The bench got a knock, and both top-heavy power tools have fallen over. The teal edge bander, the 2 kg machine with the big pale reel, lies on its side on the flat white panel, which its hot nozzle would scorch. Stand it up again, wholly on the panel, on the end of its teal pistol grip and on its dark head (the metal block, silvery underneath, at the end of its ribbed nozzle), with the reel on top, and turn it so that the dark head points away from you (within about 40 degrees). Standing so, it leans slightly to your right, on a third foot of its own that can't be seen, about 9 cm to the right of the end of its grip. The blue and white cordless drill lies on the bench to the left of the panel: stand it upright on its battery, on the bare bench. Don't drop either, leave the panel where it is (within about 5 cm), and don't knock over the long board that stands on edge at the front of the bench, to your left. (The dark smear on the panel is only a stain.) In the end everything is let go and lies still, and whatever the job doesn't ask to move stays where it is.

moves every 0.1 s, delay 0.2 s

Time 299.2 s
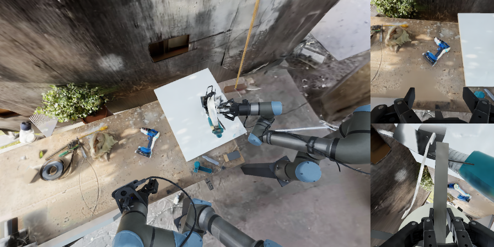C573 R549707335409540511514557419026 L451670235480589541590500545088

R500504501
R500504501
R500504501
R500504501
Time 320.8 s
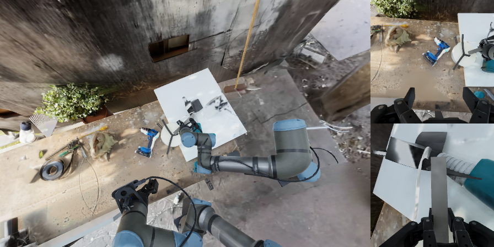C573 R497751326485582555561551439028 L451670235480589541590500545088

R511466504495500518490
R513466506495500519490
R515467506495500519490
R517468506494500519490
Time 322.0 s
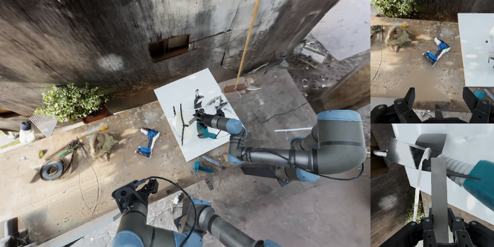C573 R515726332438567541523565428028 L451670235480589541590500545088

R512488505497500510490
R513489504497501510490
R512489504497501510490
R512490504498500510490
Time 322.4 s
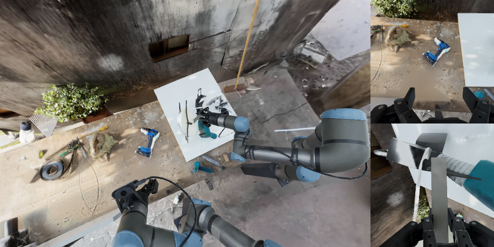C573 R520723334430560538514564425028 L451670235480589541590500545088

R508492503499500507490
R509492504499500507490
R510493504498501507490
R514492505497500509490
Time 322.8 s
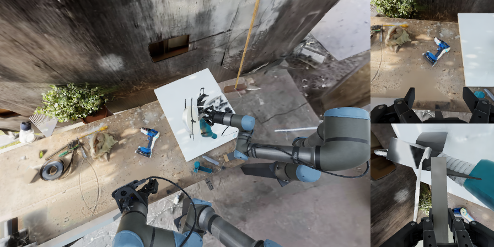C573 R524721336425555537509564423028 L451670235480589541590500545088

R514492504497500509490
R509494503498500507490
R508495503498500507490
R510495504498500508490
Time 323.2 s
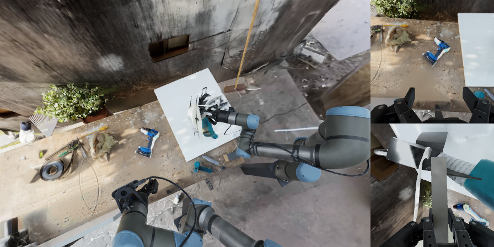C573 R529720337421549536503561421028 L451670235480589541590500545088

R514494506498500510490
R514495505498501510490
R509496504499501507490
R510497503498500506490
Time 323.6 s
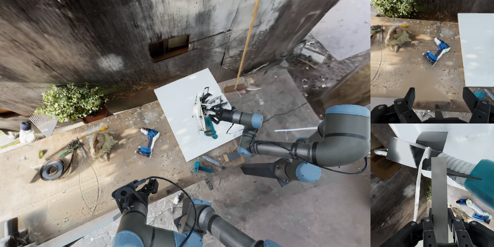C573 R533719339416542535497560420028 L451670235480589541590500545088

R511497503498500507490
R515497505497500509490
R514498505498501509490
R510499503498500507490
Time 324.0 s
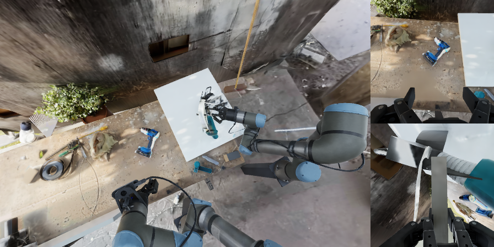C573 R538718340413536534492557418028 L451670235480589541590500545088

R509499503498500506490
R509500503498500506490
R511501503498500506490
R510501503498500506490
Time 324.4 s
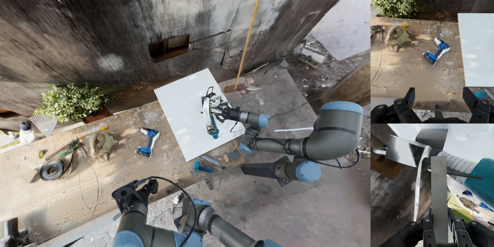C573 R542718342410529533486553417028 L451670235480589541590500545088

R509502502498500505490
R508502502499500505490
R506502501499500504490
R505502501499500503490
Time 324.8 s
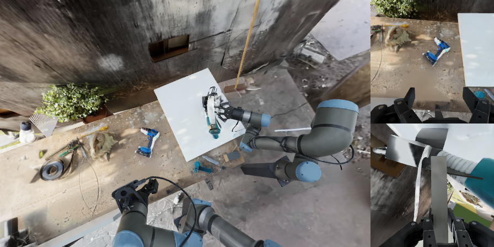C573 R546718343409524533483551416028 L451670235480589541590500545088

R505503501498500503490
R505503501499500503490
R504503501499500503490
R504504500
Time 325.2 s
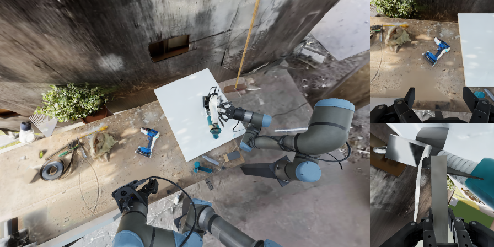C573 R548718343408520533480549415028 L451670235480589541590500545088

R504504500498500502490
R503504500
R502504500
R502504500499499501490
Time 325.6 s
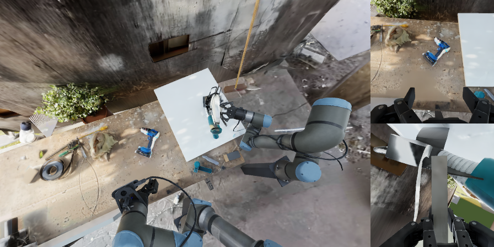C573 R549718344408518534478548415028 L451670235480589541590500545088

R502504500
R502504500499500501490
R501505500499500501490
R502505500
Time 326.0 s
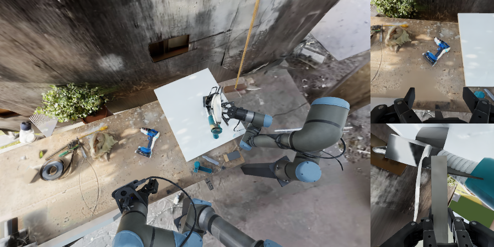C573 R550718344407516533478547415028 L451670235480589541590500545088

R501505500
R502505500499500500490
R502505500
R501505500
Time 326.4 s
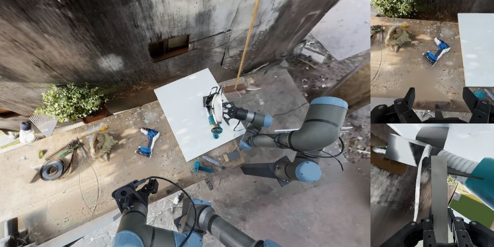C573 R551718344407515533477546415028 L451670235480589541590500545088

R501505500499500500490
R501505500498500501490
R502506500
R501505500
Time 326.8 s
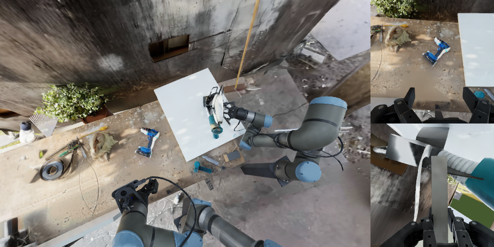C573 R552718345407513534476546414028 L451670235480589541590500545088

R500505499
R499505499
R499505499
R499505499
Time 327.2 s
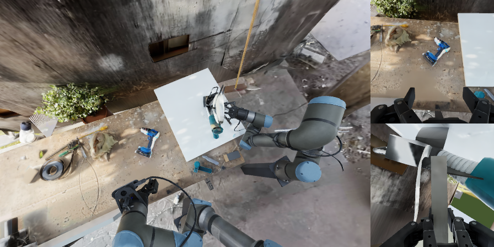C573 R552718345407513534475545414028 L451670235480589541590500545088

R499505499
R499505499
R499505499
R499504500 L499503505499501500500
R500504500 L497506510498502500500
R500503500 L496509513498503500500
R501502500 L496508512
R501502500500500500514 L497508512498502500500
R501502500500500500513 L497510513497502500500
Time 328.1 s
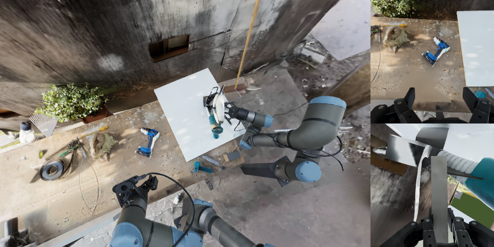C573 R552718345407513533476545414028 L450673239481590540591501542088

R500501500500499500513 L496510513497503500500
R500501500499499499506 L496509513498503500500
L496509513498503500500
L496509513498502500500
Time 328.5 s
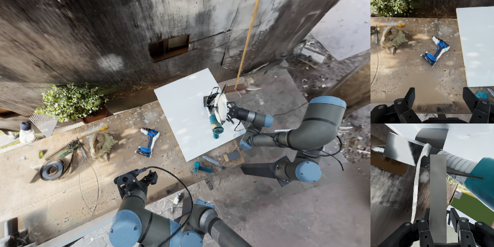C573 R553718345407514533476545414040 L448677244483591537592502539088

R500500500 L496509513498502500500
L497507511
R500500500500500500518 L497507511498502500500
R501500500500500500518 L497508511498503500500
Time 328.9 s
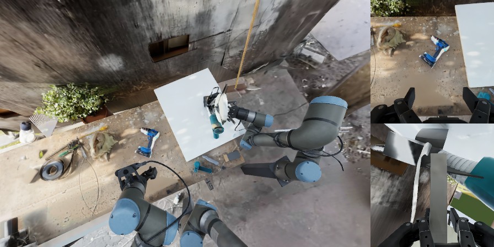C573 R553718345407514533476544414040 L447680248484592536593502536088

R501499500500500500517 L496510512497503500500
L496510512498503500500
L496509513498502500500
L496509513498503500500
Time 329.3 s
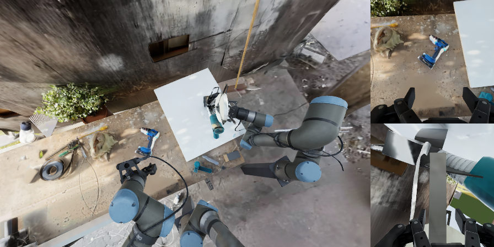C573 R553718345407514533476544414058 L446683252485593533594503533088

R501500501 L496509513498503500500
L497508510498503500500
L497509510498502500500
R500500499 L497509511498502500500
